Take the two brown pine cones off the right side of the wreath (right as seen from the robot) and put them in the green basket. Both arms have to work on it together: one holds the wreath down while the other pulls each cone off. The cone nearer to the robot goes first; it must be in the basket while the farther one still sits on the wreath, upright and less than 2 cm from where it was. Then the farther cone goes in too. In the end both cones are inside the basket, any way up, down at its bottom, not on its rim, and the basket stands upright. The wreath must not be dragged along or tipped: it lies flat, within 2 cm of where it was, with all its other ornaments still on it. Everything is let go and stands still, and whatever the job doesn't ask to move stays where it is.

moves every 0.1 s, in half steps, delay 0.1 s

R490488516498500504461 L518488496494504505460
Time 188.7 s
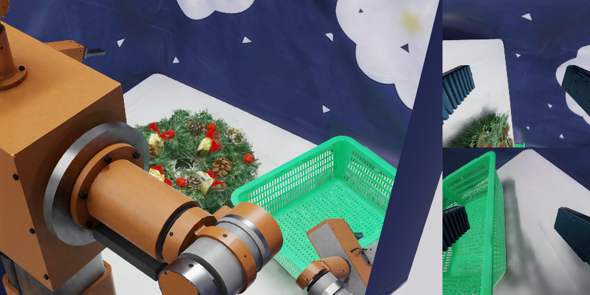C542 R571736433549564559547538420088e494742350 L427731574556538574526407528088e389736449

R482472535497500505461 L536474494487510510460
R474456554498500507471 L556456494483514514460e547506601
R467448565496498508483 L568448492479518519460e558498630
R467444567495498509494 L573442493479520519460
R466440570497498510500 L575438494480518516465
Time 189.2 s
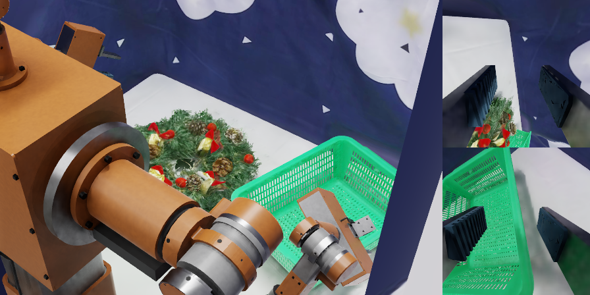C542 R563730443543572555542538418051e502742373 L439725571557558558542419540035e401734470

R468440572497500510500 L573438496478518517477
R468442569495500509500 L572440494479518519490e568436625
R467442567495498509500 L573438498481518518500e560430611
R468442569496500508500 L570444495479518519500
R484464541 L540460499490510510500
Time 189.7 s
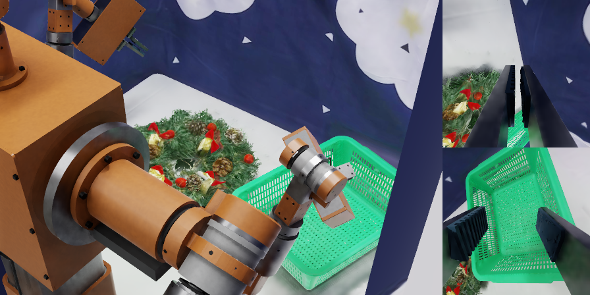C542 R553716460534580550537538415050e512733405 L458712568551579533564439547004e420720500

R500486513 L510486503
R503496500
R503496500
R503498500
hold
hold
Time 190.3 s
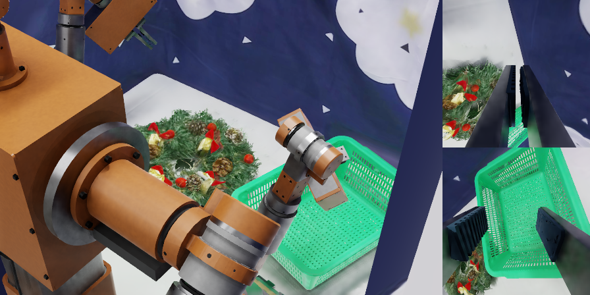C542 R551713464532580550537538415050e513729412 L462709568550581529567442547004e425714505

hold
L509508495497502502500e500500497
L534532478490510510500e504500492
L558560454482518519500e509498485
L571582431476524527500e512498480
L568596415473528534500e512498480
L558596408473528534500e512496480
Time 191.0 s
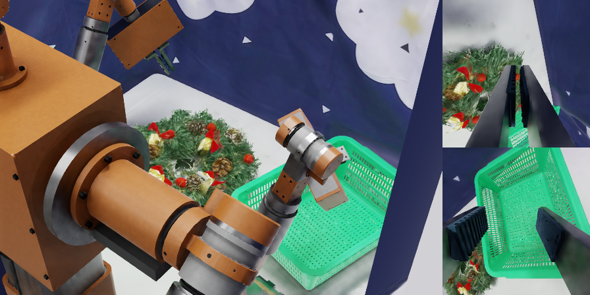C542 R551713464532580550537538415050e513729412 L474723556538592509582462543004e426714502

L543588412476524531500e512498480
L527570428483518526500e509498483
L514542453490510516500e506500488
L504514482497504505500e502500496
L500502497
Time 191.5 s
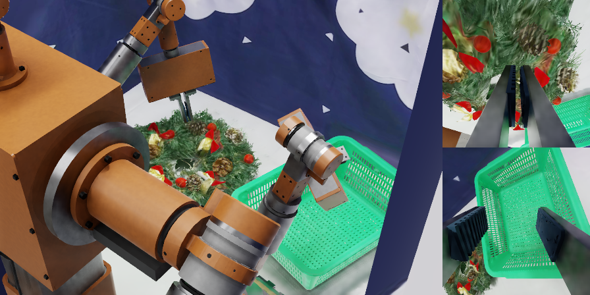C542 R551713464533580550537538415050e513729412 L483741538517598489594488532004e429713498

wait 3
R495502507500498503500e500498503
R481510525499498508500e495496509
R462518548497498515500e488492517
R441528567492498522500e486486527
R421534578488498527500e481482533
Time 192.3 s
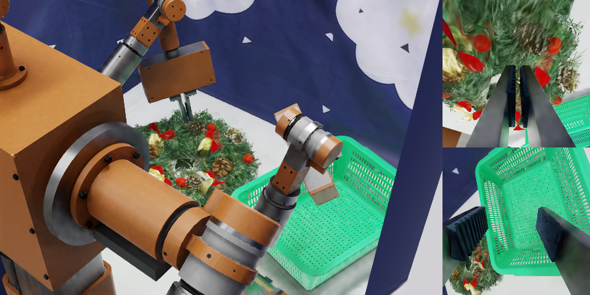C542 R546717471526584548534539414049e512728414 L483741538517598489594488532004e429713498

R404540581484498528500e476478537
R393544580480502526500e473476537
R384550572474504526500e471474538
R378552559472504522500e469472538
R382552545471506515500e471472534
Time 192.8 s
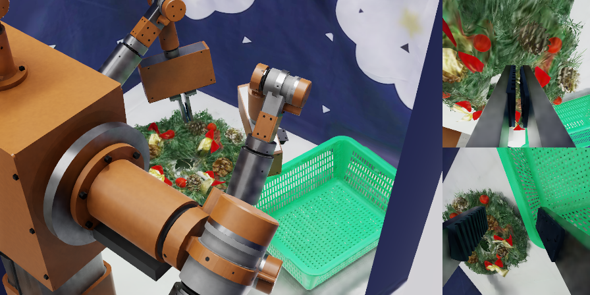C542 R518729491503595531522530407049e505722424 L483741538517598489594488532004e429713498

R388552530470508511500e472472532
R401548517471510505500e472474530
R419544508473512501500e474476526
R437536501479510499500e479480519
R456526496483506498500e486484514
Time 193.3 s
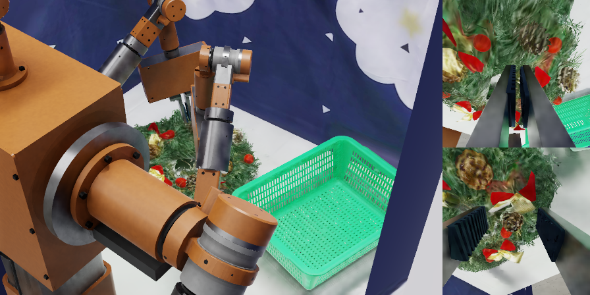C542 R491742497498600506512506401049e498716431 L483741538517598489594488532004e429713498

R475514497490504497500e492490509
R492504499e497496502
hold
hold
hold
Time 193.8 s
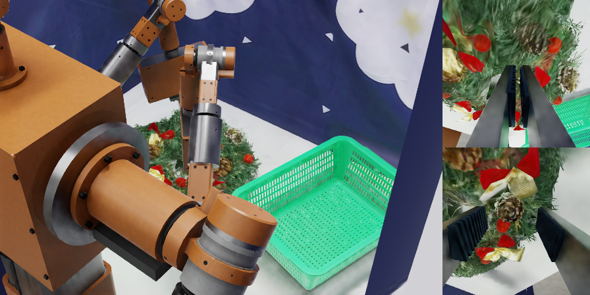C542 R487744497500600500509500400049e496714433 L483741538517598489594488532004e428713498

hold
R500506503 L498510494
R498512504 L497520490
R498512501 L497526490
R498512501 L498526494e476520509
R498514501e516504498 L498524497e474518516
R500512500e519504498 L497524500
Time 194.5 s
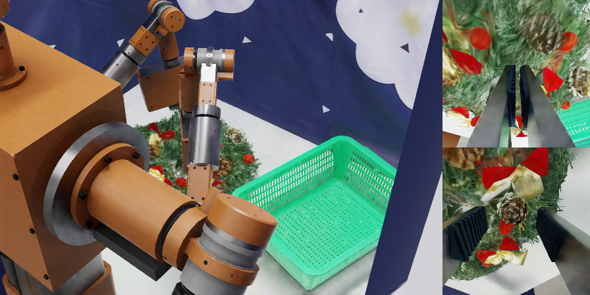C542 R486747498499600500509500400049e496714433 L482746536516598488594488532004e426716498

R503508500 L500516500
R501508502 L500514500
R500508500500498500500 L498516501e484510512
R499508498 L497516500e481512515
R500506500 L497510502
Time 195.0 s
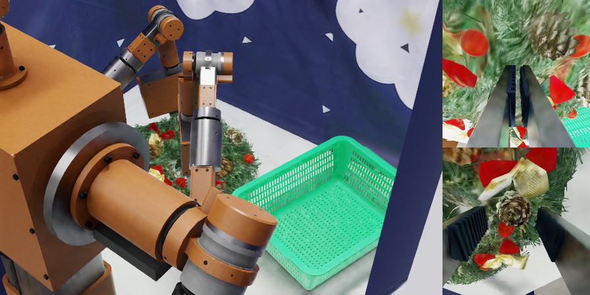C542 R486749498500600501510501400049e498715432 L482751536516598489594488532004e422719499

R502506499e514502499 L498510501
R500506500e517502499 L500512500
R502506499 L500512500
R502504499 L500510500
R500506500 L500508500e489506512
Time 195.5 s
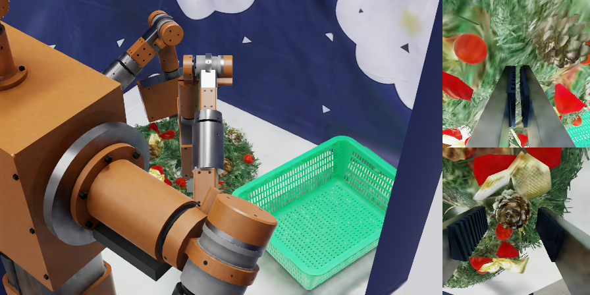C542 R486751498500600500510500401049e500715432 L482754536516598489594488532004e420720500

R500506500 L500508500e486506514
L498508501
R500502500 L498506501
R500504500 L500506500
Re516500500 L500506500
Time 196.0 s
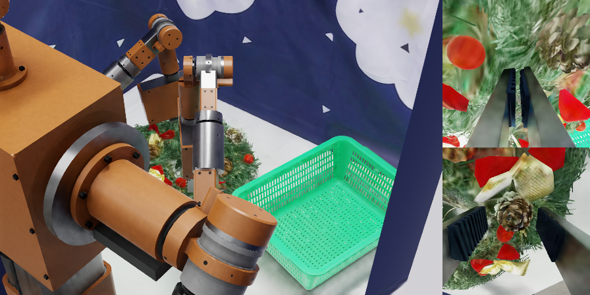C542 R486751498500600501510501401049e500715432 L482756536516598489594488532004e418721501

R500504500e517500499 L500506500
R503504500 L500506500
R502504499 L500506500
L499504498
R500502500 L500504500e492504509
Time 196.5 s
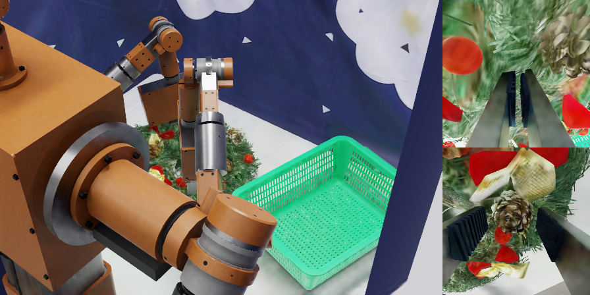C542 R486752498499600500511500401049e502716431 L482757536516598489594488532004e418722501

R500502500 L500506500e490504510
R500504500 L498506501
R500504500 L500506500
R500504500 L500506500
Re511500501
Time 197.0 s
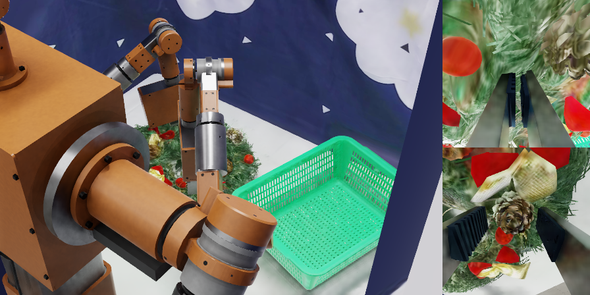C542 R486753498500600501511501401049e502716431 L482758536516598489594488532004e416722502

Re511500501
hold
hold
hold
hold
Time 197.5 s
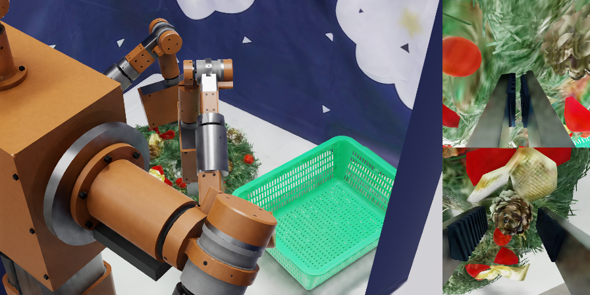C542 R486753498500600500510500401049e503716431 L482758536516598489594488532004e416722502

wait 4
R504502499
R508506497
R506504498500498500460
R502502499501498502460
R500500500500500500461
R500500500500500500469
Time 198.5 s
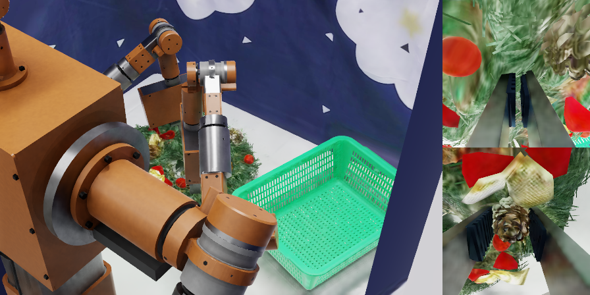C542 R487754498499600501511501401032e504716431 L482758536516598489594488532004e416722502

R500500500500500500469
R500500500500500500469
R498496497
R497490492
R495488491
R493488491
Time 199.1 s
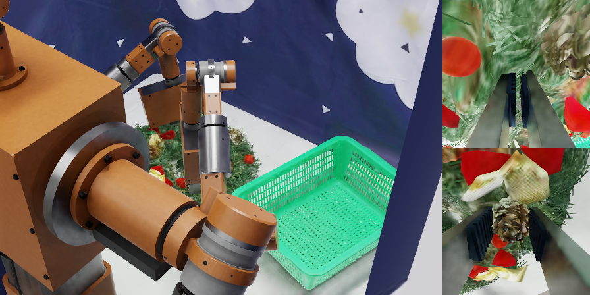C542 R487753497499600501511501401032e504717431 L483758536516598489594488532004e416722502

R492484486
R490478485
R500466487504496499490
R508454491509490495490
R536446487513484494490
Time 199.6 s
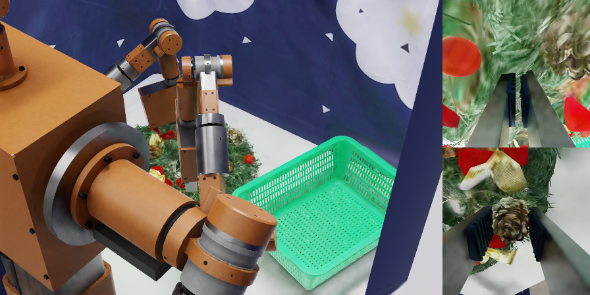C542 R485746493500600502513502401032e505717430 L483758536516598489594488532004e416722502

R562442482518480494490e568502492
R575444482519480492490e578502486
R585448481519482492490
R581452479519482492490
R581450479518480491490
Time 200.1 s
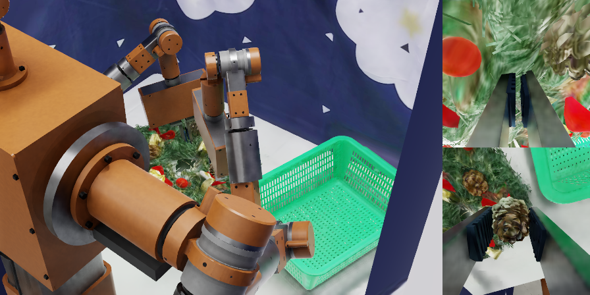C542 R502732488504598519533516407032e521717427 L483758536517598489594488532004e416722502

R583450480518480491490
R582450481519482492490
R576456480516484495490
R569460481515484493490
R538478490509492495490
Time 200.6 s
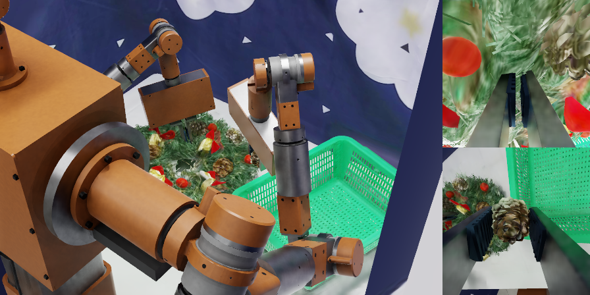C542 R522719482505593536551528419032e539716421 L483758536517598489594488532004e416722502

R512494498
hold
hold
R505518503496496498490e511500491
R527562509485490494490e539502469
R557620504475486491490e568500441
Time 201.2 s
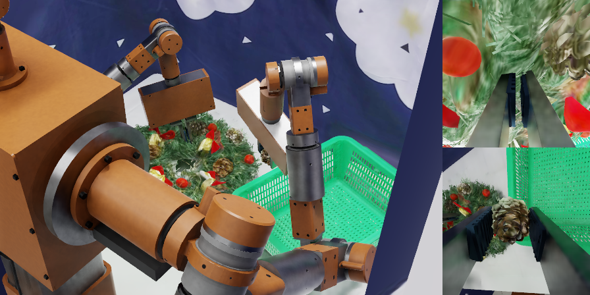C542 R527720483506593537556528422032e546715417 L483758536517598489594488532004e416722502

R581662487467488493490e585498420
R601674460465494497490e584490416
R600654446470502501490e570488421
R576600455480506498490e545490447
R535538477492502499490e517496479
